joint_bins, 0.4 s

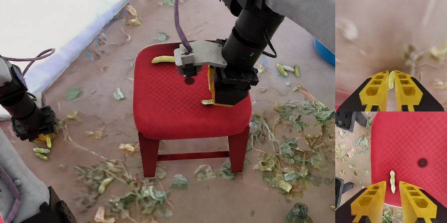R joints 34 118 110 -82 -19 -75, 301 25 252, -18 28 -94, 94 33 -8, 26. L joints 43 123 59 -26 0 5, 242 459 12, 1 0 -100, 61 -79 1, 10. Camera -24 7 687, 51 19 -84, 25 -97 -6

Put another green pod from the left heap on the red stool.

128 128 129 127 128 128 77 128 127 128 128 128 128 17
